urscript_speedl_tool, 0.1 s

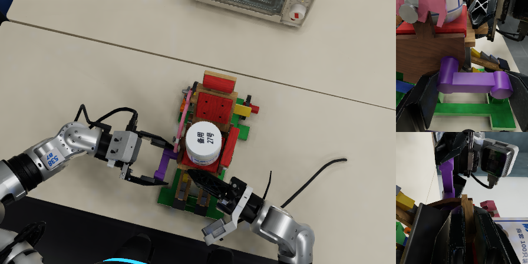R -8 668 102, -86 1 51, -1 -100 0, 8. L -57 692 122, 93 26 -25, -26 3 -96, 60. Camera 808, 0 97 26, 100 0 0

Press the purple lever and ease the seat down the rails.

speedl(in_tool([0.000, 0.000, 0.000, 0.00, 0.00, 0.00]), a=5) # right
rq_move(255) # right
speedl(in_tool([-0.009, 0.000, 0.002, 0.11, -0.01, 0.42]), a=5) # left
rq_move(195) # left
